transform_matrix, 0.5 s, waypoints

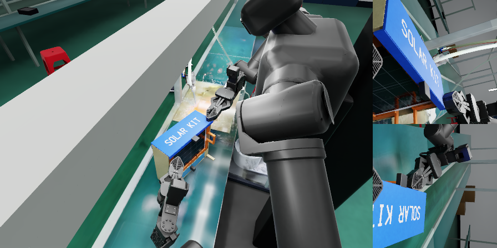R 218 -54 240, 19 97 -17, 98 -19 2, 0. L 252 156 192, 29 -95 -7, -93 -27 -27, 0. Camera 47 545 788, 29 -67 -69, -92 -40 0
right matrix: 0.009 0.982 0.189 0.218 0.173 -0.187 0.967 -0.054 0.985 0.024 -0.171 0.240; gripper: 0.000
left matrix: -0.240 -0.925 0.293 0.252 -0.143 -0.265 -0.953 0.156 0.960 -0.270 -0.069 0.192; gripper: 0.000

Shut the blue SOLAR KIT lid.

right matrix: 0.014 0.982 0.188 0.214 0.184 -0.188 0.965 -0.072 0.983 0.021 -0.183 0.269
left matrix: -0.240 -0.925 0.294 0.223 -0.143 -0.266 -0.953 0.181 0.960 -0.271 -0.069 0.195
